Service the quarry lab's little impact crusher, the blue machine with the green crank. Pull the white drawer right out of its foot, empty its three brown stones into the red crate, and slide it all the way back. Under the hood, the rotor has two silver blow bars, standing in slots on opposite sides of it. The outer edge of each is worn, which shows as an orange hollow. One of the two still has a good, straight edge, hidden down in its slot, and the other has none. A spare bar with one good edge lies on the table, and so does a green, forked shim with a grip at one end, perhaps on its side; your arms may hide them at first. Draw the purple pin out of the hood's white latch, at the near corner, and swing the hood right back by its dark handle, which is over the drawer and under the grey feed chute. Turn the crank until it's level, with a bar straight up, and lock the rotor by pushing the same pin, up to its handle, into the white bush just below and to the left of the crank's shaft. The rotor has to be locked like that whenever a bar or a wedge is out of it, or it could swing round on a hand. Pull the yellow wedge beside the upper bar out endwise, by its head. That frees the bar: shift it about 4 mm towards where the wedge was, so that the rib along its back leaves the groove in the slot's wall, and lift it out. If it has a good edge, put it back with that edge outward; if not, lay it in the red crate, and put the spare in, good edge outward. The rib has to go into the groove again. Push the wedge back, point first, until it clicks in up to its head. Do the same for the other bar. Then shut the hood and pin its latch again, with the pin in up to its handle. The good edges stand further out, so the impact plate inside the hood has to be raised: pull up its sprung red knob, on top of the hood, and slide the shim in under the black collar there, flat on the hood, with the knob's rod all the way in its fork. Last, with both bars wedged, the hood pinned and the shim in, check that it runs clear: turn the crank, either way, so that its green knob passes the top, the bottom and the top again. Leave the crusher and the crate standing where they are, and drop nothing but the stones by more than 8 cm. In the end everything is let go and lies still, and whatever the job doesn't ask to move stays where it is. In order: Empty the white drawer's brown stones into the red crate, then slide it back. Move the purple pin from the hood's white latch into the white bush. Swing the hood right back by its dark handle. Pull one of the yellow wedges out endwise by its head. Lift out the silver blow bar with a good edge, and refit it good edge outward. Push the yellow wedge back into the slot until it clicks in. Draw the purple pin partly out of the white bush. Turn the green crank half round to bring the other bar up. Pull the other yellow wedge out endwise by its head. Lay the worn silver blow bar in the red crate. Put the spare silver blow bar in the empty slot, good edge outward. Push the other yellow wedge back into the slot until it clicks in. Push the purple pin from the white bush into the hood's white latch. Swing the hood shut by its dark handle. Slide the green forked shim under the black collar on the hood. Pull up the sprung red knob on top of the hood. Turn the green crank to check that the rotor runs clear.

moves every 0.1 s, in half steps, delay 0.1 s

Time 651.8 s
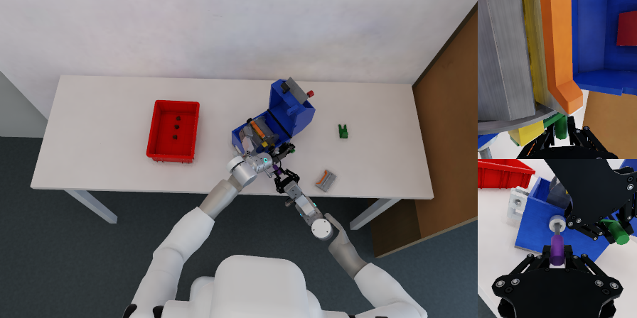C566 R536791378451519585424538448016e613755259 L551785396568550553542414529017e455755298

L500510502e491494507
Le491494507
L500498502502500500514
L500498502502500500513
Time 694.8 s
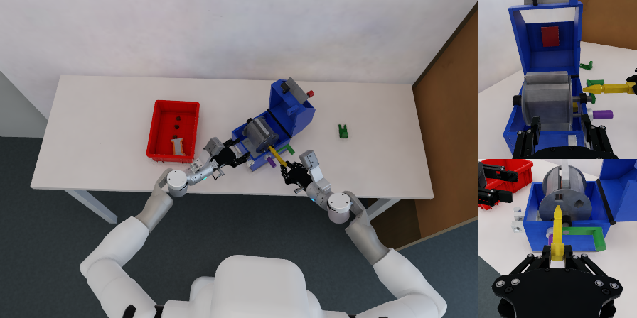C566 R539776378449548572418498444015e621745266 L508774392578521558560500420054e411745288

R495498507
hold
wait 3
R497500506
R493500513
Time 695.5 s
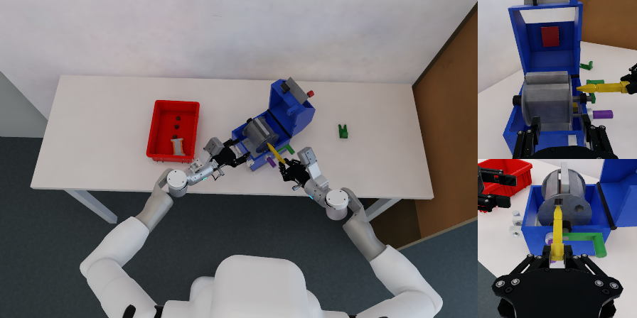C566 R538776380449548572418498444015e619746268 L508774392578521558560500420054e411745288

R488500519
R482500524498500502490
R480500528
R480498528
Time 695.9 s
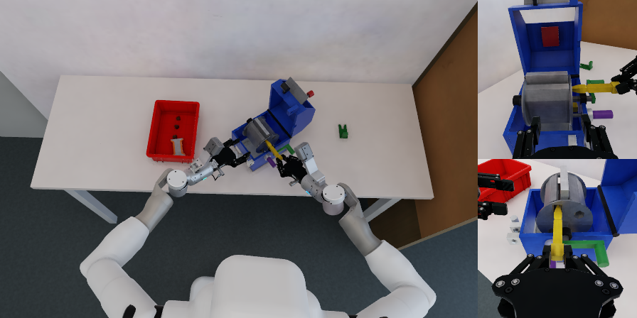C566 R535776384449548572417496444015e616748273 L508774392578521558560500420054e411745288

R477498534
R471500541
R470500543
R472500543
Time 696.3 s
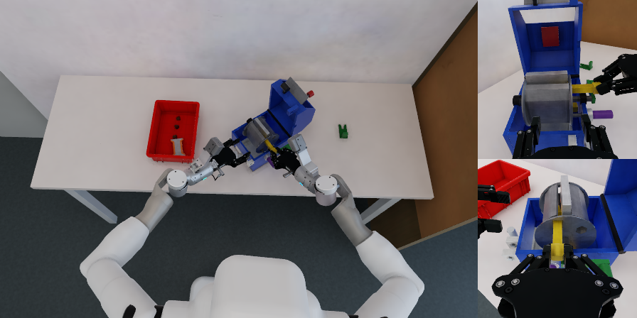C566 R530776392449548572417496444015e611749279 L508774392578521558560500420054e411745288

R479500532
R486500521
R489500515
R489500513
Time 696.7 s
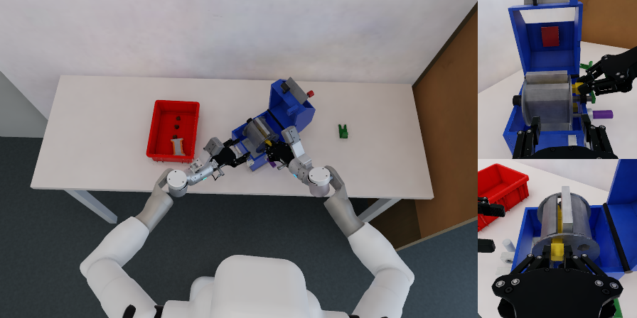C566 R527776397449548572417496444015e606749284 L508774392578521558560500420054e411745288

R493500507
hold
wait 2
R498500500500500500515
R498500500500500500515
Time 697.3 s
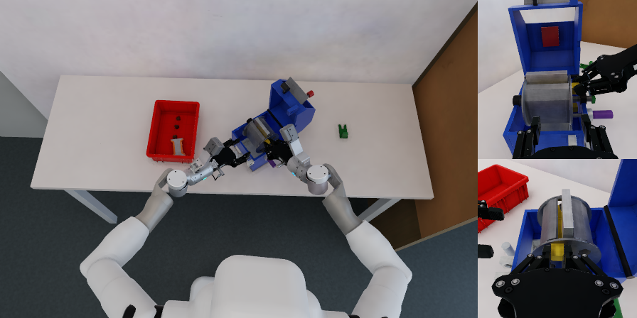C566 R526776398449548572417496444016e605749285 L508774392578521558560500420054e411745288

R498500500502500500513
R498498500
R503496490 L500486502500500500491
R510496481 L498474504500500500491
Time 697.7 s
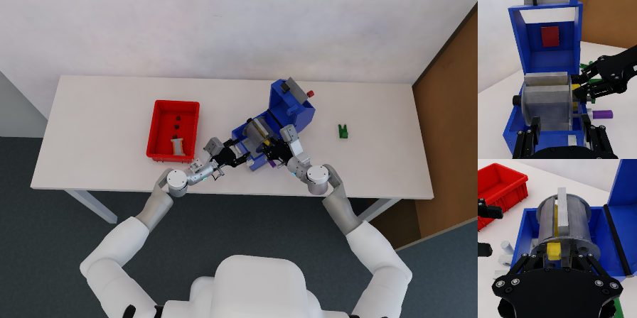C566 R526776397449547572418497443029e607749283 L508774392579522558560499420052e411745289

R528500457 L501438516502500500494
R541500440504500498500 L502414526
R537510439519498492500 L524396546502502500500
R529518443533496487500 L542396561
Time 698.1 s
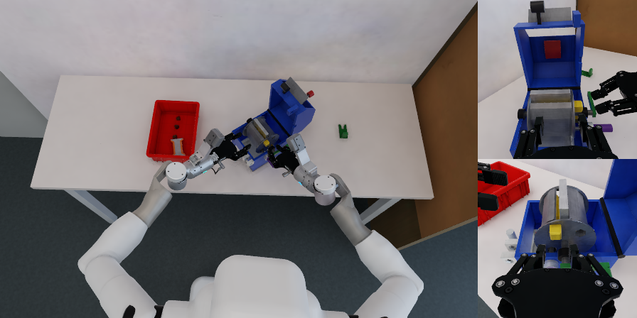C566 R533775389450543575418503443029e614748275 L509761397579523558559499419046e413742294

R521534438539494483500 L561398573502502502500
R519538438544494480500 L565408579500502502500
R512542449537496485500 L569414578500504502500
R508544459527496488500 L567416578500504504500
